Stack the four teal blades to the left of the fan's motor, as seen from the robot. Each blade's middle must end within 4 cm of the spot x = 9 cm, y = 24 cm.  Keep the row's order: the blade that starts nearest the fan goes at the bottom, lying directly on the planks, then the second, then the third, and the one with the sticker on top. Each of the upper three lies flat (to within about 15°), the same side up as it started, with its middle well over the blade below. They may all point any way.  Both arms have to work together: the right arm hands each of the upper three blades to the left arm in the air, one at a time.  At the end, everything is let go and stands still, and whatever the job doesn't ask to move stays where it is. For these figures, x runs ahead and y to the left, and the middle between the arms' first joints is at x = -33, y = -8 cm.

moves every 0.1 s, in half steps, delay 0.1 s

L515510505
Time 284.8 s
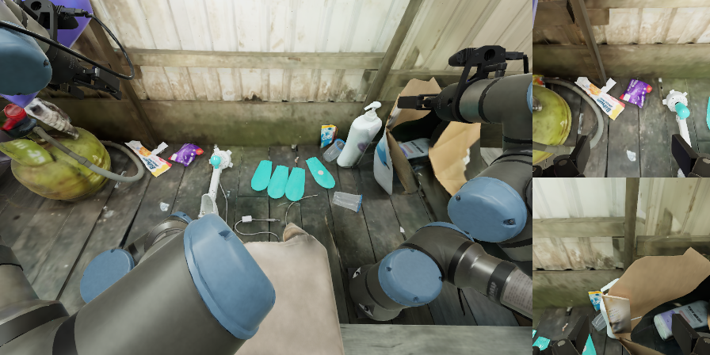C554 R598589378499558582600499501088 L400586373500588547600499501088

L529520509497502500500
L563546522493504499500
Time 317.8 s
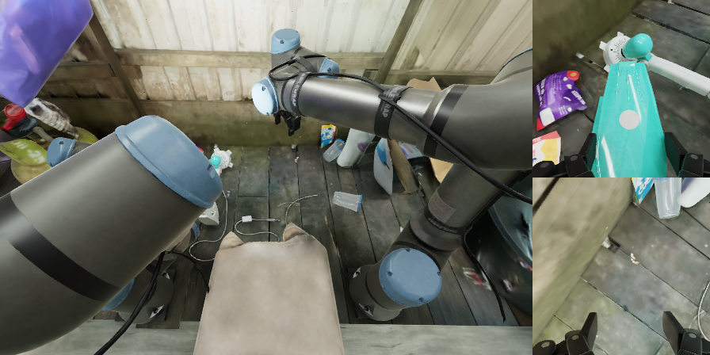C554 R519643410509599507559500419072 L416665373547578541563503423075

L481608526
L492588512
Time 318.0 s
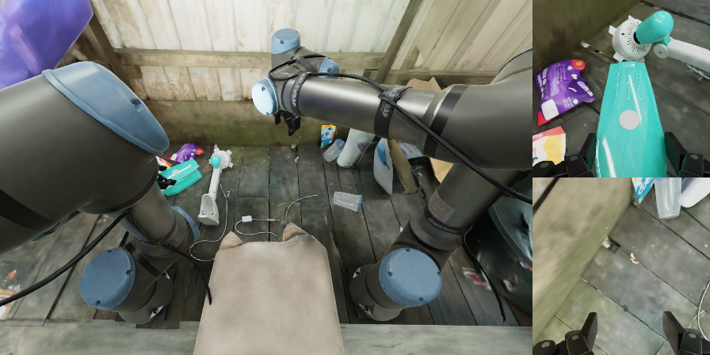C554 R519643410509599507559500419072 L413675377547578541563503423075

L500554500
L501536498
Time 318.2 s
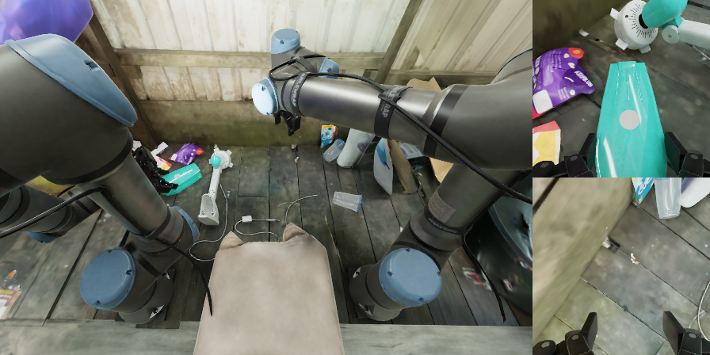C554 R519643410509599507559500419072 L412683378547578541563503423075

L501514498498500499514
L501508498498500499512
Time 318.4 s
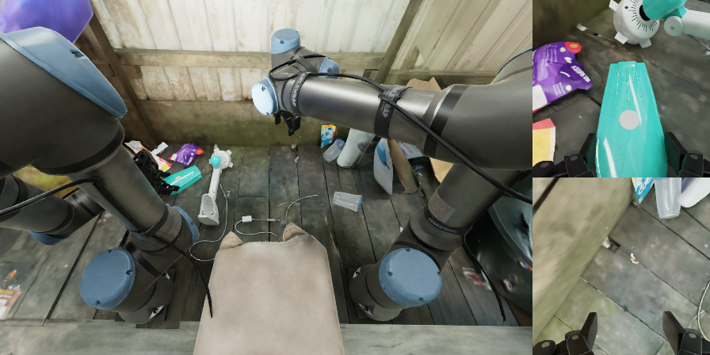C554 R519643410509599507559500419072 L412685378547578541563502423075

L500500500500500500512
L500500500500500500505
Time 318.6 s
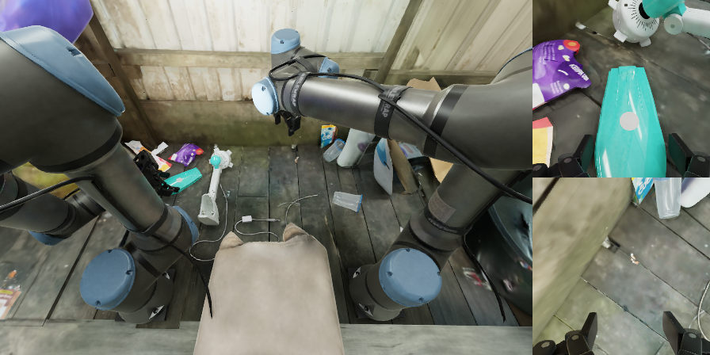C554 R519643410509599507559500419072 L412686378547578541563502423085

L500488500
L498478499
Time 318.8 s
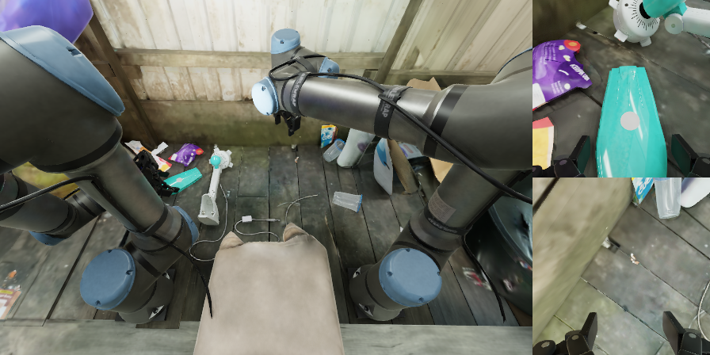C554 R519643410509599507559500419072 L412685378548578540563501423088

L494448498499500504500
L493428496495500506500
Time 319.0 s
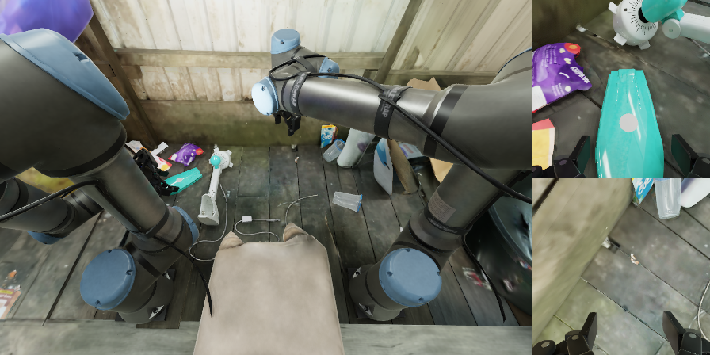C554 R519643410509599507559500419072 L412683378548578540563501423088

L490412494490500512500
L490414494485500514500
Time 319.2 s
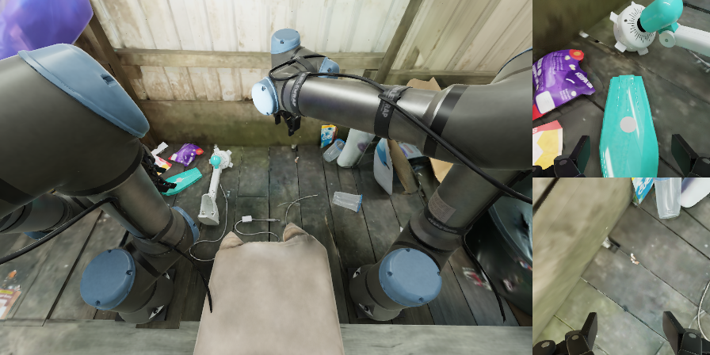C554 R519643410509599507559500419072 L412676377546580539563501423088

L491436495485500514500
L494456498488500511500
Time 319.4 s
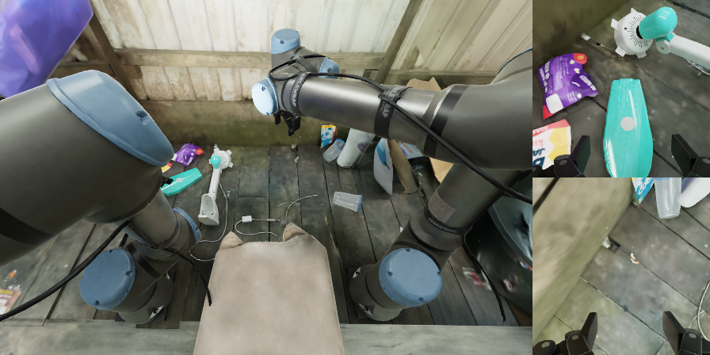C554 R519643410509599507559500419072 L411668376542584535563500423088

L496482499495500506500
L497490500
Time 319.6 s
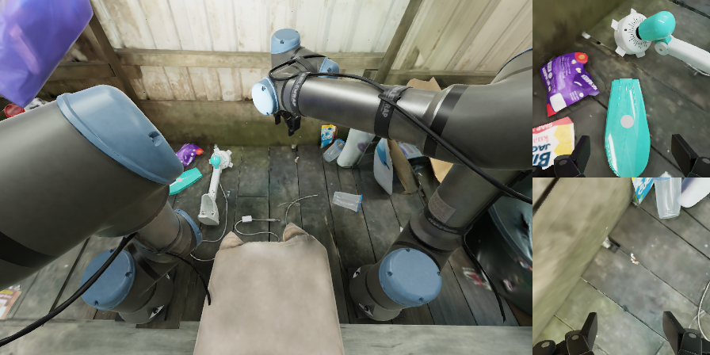C554 R519643410509599507559500419072 L410665376539586532563499423088

hold
hold
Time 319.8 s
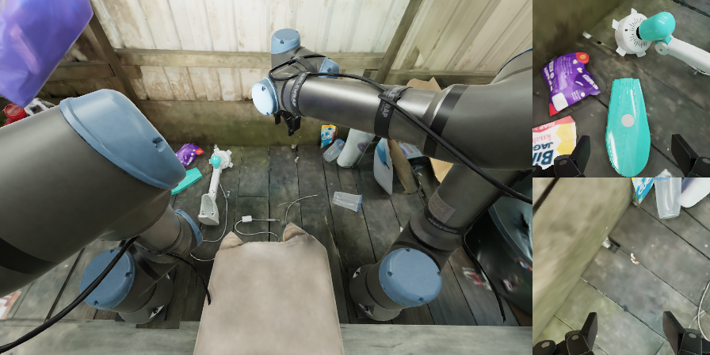C554 R519643410509599507559500419072 L410665376539587531563500423088

hold
hold
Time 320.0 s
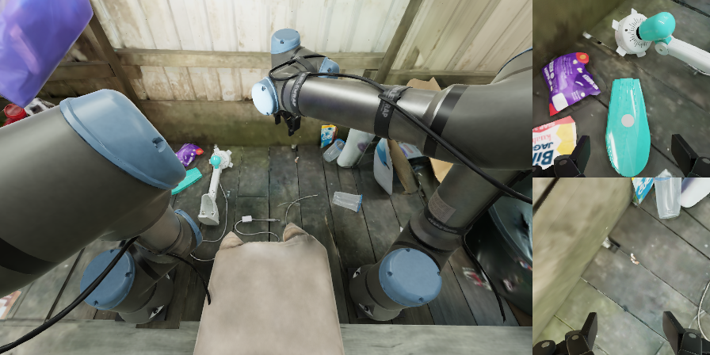C554 R519643410509599507559500419072 L410665376539587532563500423088

hold
hold
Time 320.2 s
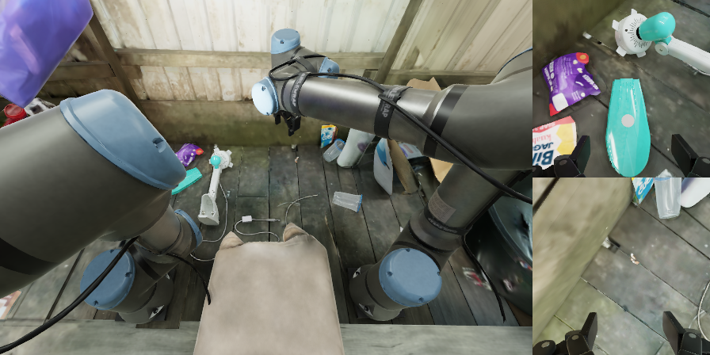C554 R519643410509599507559500419072 L410665376539587532563500423088

hold
hold
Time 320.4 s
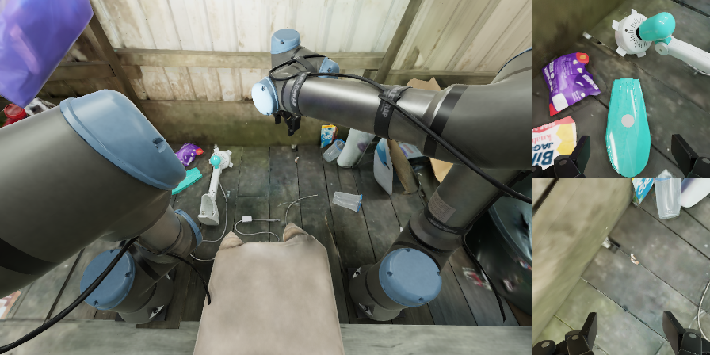C554 R519643410509599507559500419072 L410665376539587532563500423088

hold
hold
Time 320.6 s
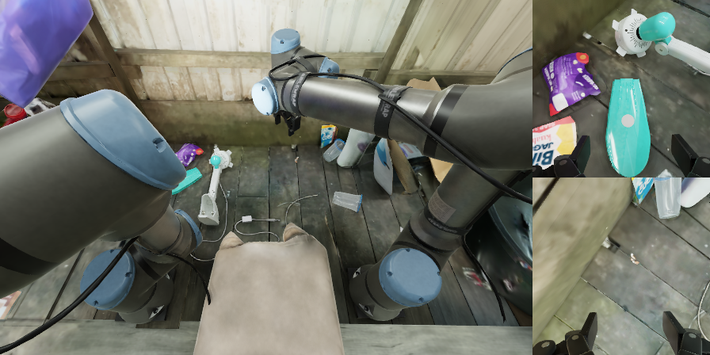C554 R519643410509599507559500419072 L410665376539587532563500423088

hold
hold
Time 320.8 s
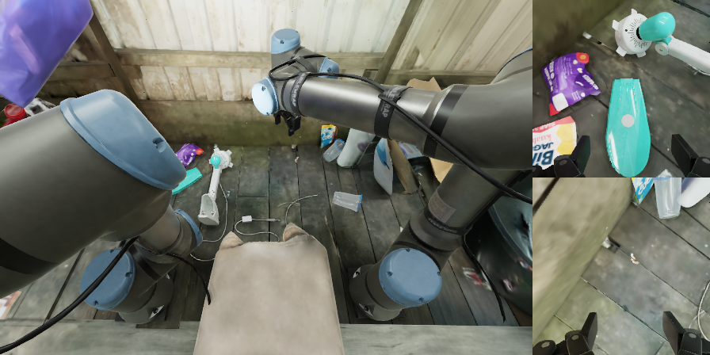C554 R519643410509599507559500419072 L410665376539587532563500423088

done
